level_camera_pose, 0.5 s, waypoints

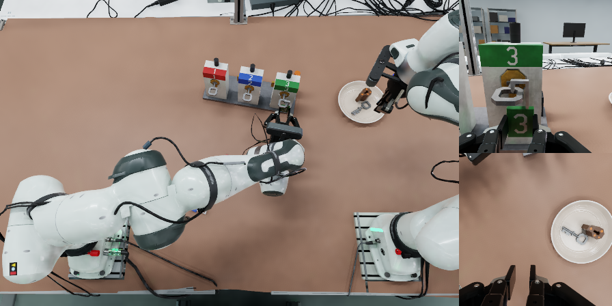R 462 780 414, 1 100 0, 50 -1 86, 22. L 196 955 492, 20 18 96, 98 1 -21, 33. Camera 1043, -2 95 32, 100 2 0
R616695353501600500550499586022 L549739373520518596598501479033

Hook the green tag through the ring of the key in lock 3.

R616695354501600500551499586022 L549741373521517596598500479000
